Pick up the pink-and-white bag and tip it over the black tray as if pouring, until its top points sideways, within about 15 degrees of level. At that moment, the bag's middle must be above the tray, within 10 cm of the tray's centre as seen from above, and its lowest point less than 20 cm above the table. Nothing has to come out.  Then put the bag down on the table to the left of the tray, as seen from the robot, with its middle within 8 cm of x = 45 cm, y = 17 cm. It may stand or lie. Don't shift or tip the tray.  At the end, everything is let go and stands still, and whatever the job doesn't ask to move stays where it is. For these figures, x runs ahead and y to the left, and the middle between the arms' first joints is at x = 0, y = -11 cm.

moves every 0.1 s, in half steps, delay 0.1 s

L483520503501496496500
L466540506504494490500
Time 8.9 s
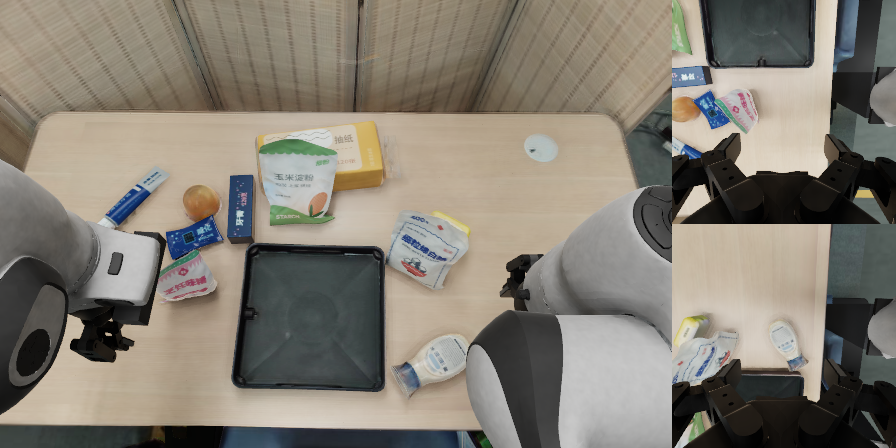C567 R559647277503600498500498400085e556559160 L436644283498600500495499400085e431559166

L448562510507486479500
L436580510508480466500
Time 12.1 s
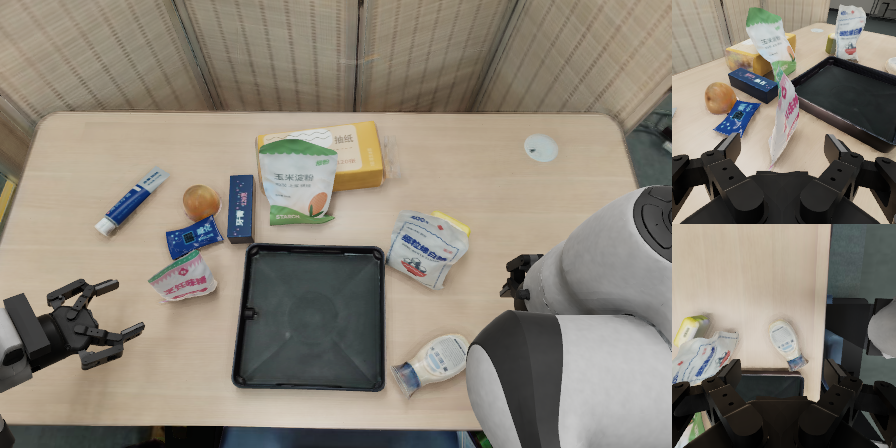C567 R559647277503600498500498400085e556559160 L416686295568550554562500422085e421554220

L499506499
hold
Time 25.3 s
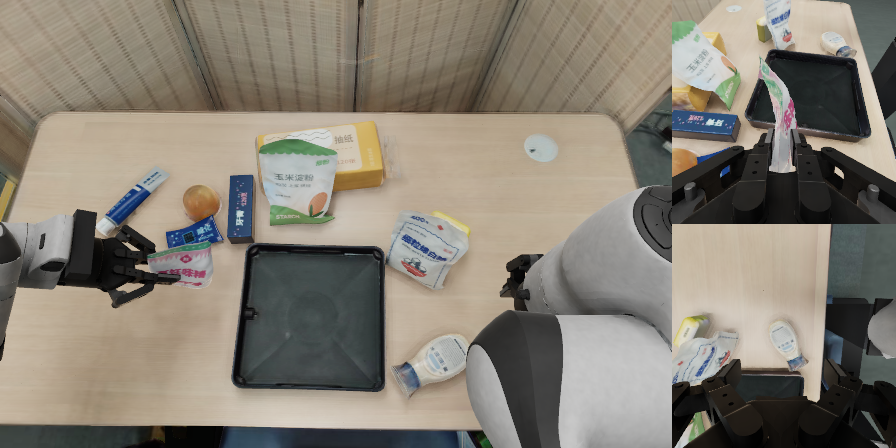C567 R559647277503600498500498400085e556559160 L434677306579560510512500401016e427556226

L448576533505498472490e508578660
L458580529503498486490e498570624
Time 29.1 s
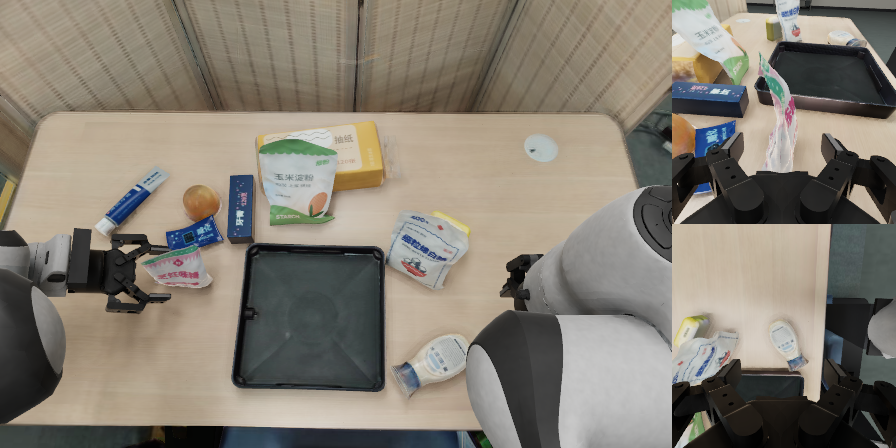C567 R559647277503600498500498400085e556559160 L426698311585551512513500401085e428572255

L441446489
L418420486
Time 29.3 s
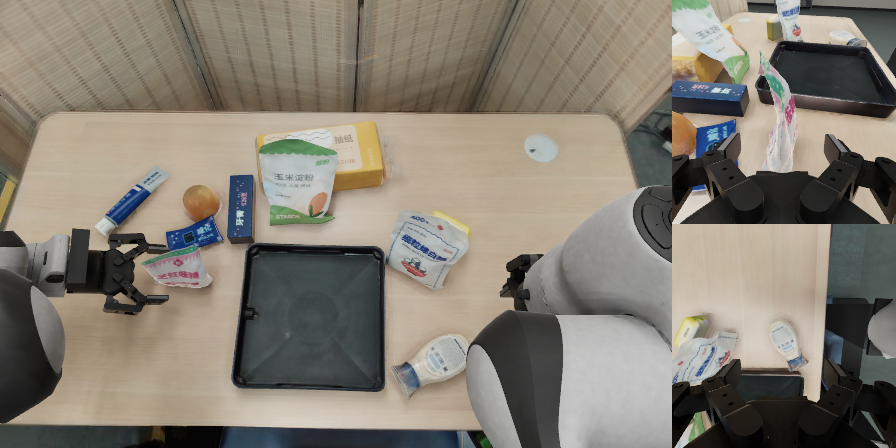C567 R559647277503600498500498400085e556559160 L424698311585551512514500401085e427572255

L412392484
L414372485
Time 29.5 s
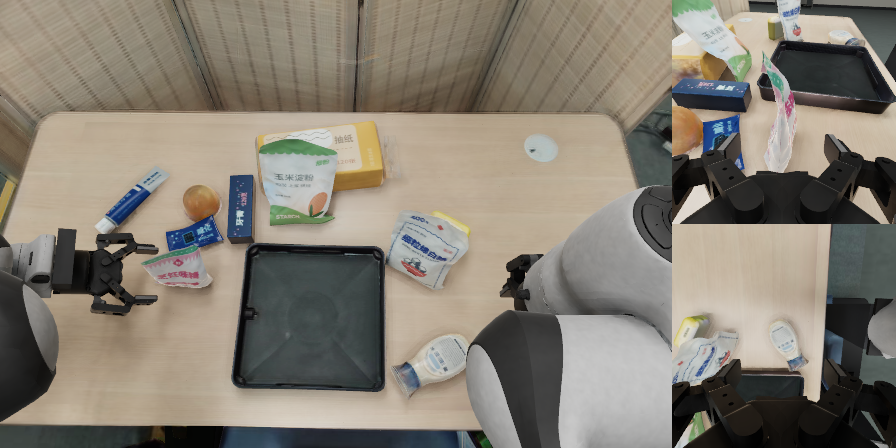C567 R559647277503600498500498400085e556559160 L418694310585552512514501401085e426571253

L428360485
L442354485
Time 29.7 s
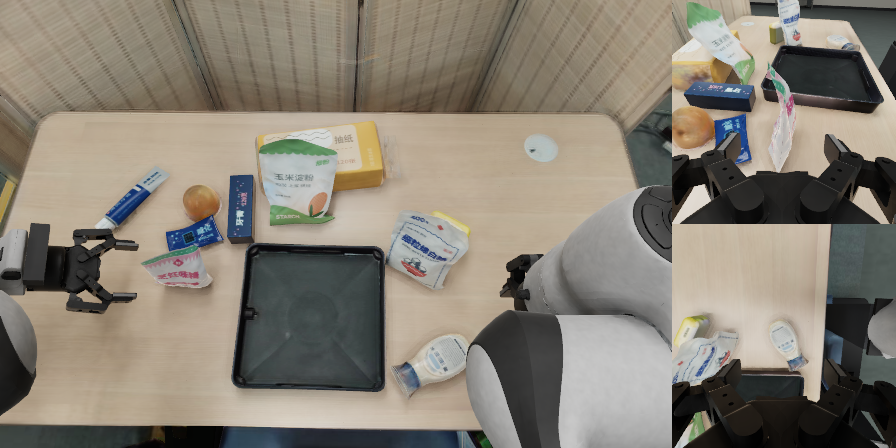C567 R559647277503600498500498400085e556559160 L410683310585551513514501401085e424568249

L465388485
L480422486
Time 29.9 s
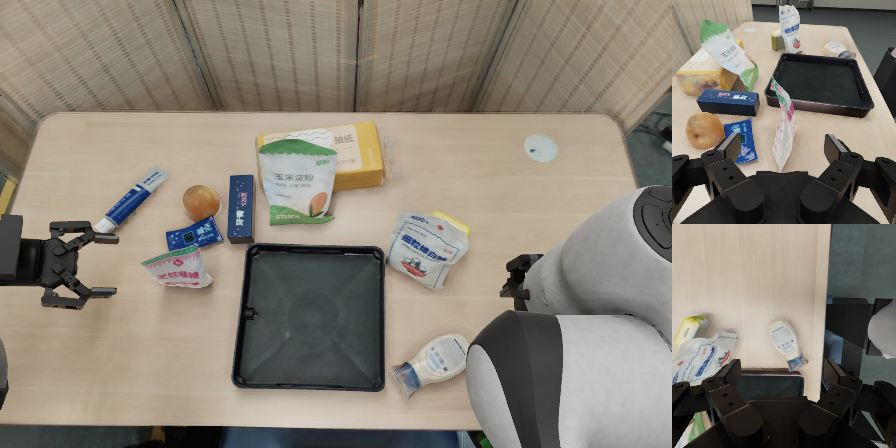C567 R559647277503600498500498400085e556559160 L408676310585551513515502401085e423565245

L493456484
L496476482497504497500
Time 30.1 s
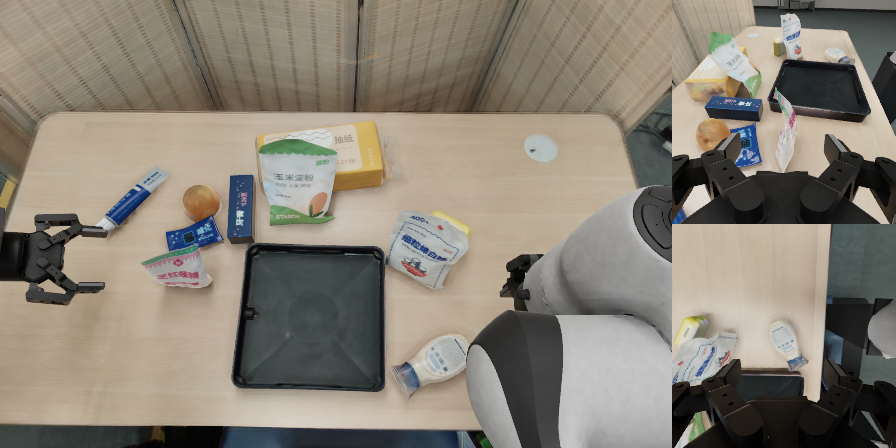C567 R559647277503600498500498400085e556559160 L408674311585551514515502401085e422564243

L497484480494504497500
L497484480494504497500
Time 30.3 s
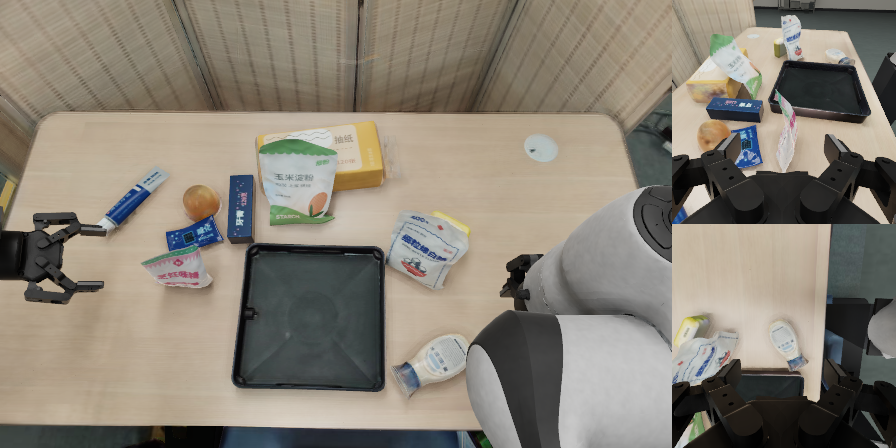C567 R559647277503600498500498400085e556559160 L408674310585551513514501401085e422564243

L496484484
L494484492
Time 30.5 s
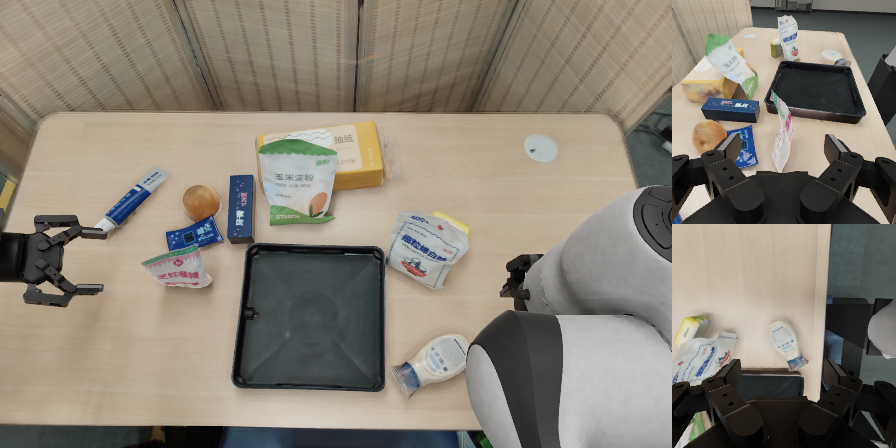C567 R559647277503600498500498400085e556559160 L408673309586550511513500401085e422564243

L494484497
L496488501
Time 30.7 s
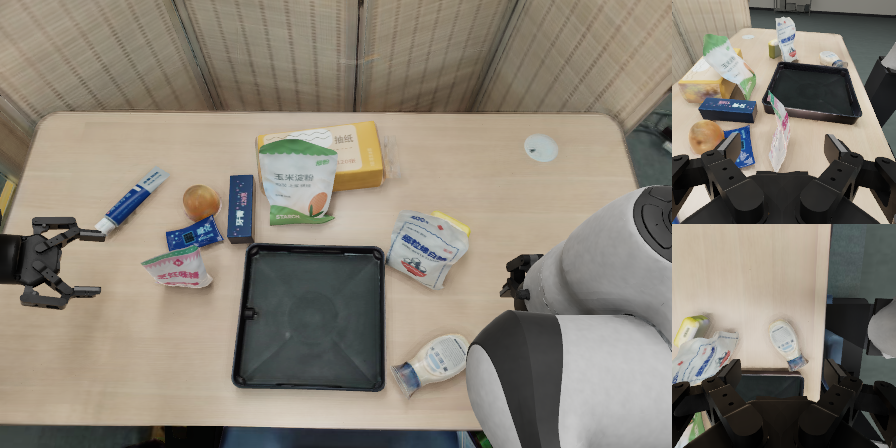C567 R559647277503600498500498400085e556559160 L407672308586550511513499401085e422563242

L500494503
hold
